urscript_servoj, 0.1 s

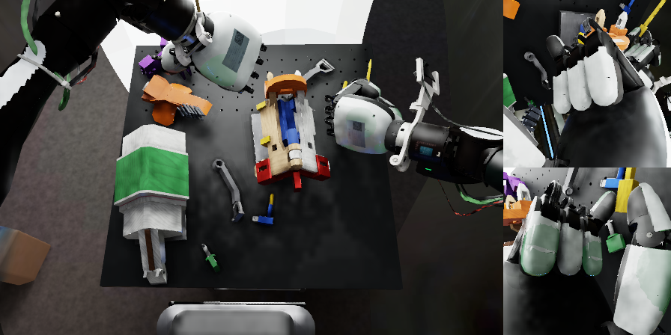R joints -38 -64 79 -62 34 -81, 546 -180 56, 51 -11 -85, -17 -99 3, 13, tips 41 90 66, 43 55 74, 23 76 1, 39 72 -12, 53 71 -25. L joints -5 -87 103 147 -72 -23, 539 104 154, -9 42 -90, -6 -91 -42, 64, tips 31 -118 78, 35 -31 87, 15 -76 10, 30 -76 -4, 44 -76 -15. Camera 144 0 700, 39 3 -92, 2 -100 -3
servoj([-0.6680, -1.1244, 1.3724, -1.0885, 0.5899, -1.4177]) # right
rq_move(222) # right
set_thumb([0.041, 0.090, 0.066]) # right
set_index([0.043, 0.055, 0.074]) # right
set_middle([0.023, 0.076, 0.001]) # right
set_ring([0.039, 0.072, -0.012]) # right
set_little([0.053, 0.071, -0.025]) # right
servoj([-0.0857, -1.5206, 1.8043, 2.5618, -1.2519, -0.4038]) # left
rq_move(81) # left
set_thumb([0.031, -0.118, 0.078]) # left
set_index([0.035, -0.031, 0.087]) # left
set_middle([0.015, -0.076, 0.010]) # left
set_ring([0.030, -0.076, -0.004]) # left
set_little([0.044, -0.076, -0.015]) # left

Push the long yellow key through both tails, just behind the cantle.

servoj([-0.6451, -1.1329, 1.4165, -1.2149, 0.6105, -1.5117]) # right
rq_move(255) # right
rq_move(65) # left
set_thumb([0.031, -0.117, 0.078]) # left
